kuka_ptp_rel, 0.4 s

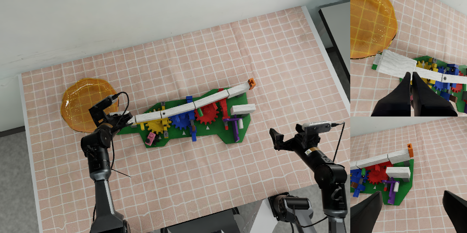R joints -16 49 -45 19 45 -16, 255 -316 256, 73 3 -68, -9 -99 -13, 89. L joints -1 103 -92 -20 53 -8, 461 218 209, 46 -27 -85, 14 -92 36, 1. Camera 167 97 1180, 25 -7 -97, -27 -96 0

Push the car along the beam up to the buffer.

R: PTP_REL {A1 -0.25, A2 0.04, A3 -0.08, A4 0.22, A5 0.14, A6 -0.31}
R: GRIP(90.3)
L: PTP_REL {A1 9.19, A2 5.60, A3 -1.79, A4 -8.51, A5 1.19, A6 -9.35}
L: GRIP(1.2)
